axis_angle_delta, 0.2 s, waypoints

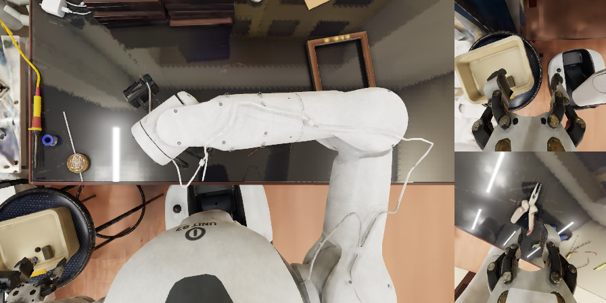R 349 35 61, 17 12 -98, 53 -85 -1, 36. L 14 472 -10, 62 -4 -78, -14 -99 -6, 82. Camera 267 -55 656, -1 -4 -100, -13 -99 4

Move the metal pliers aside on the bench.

right position: -0.1 0.0 -0.3; rotation: -0.45 0.84 -0.30 1.0; gripper: 3.5
left position: -0.1 0.0 0.0; rotation: -0.52 0.82 -0.25 0.2; gripper: 8.0
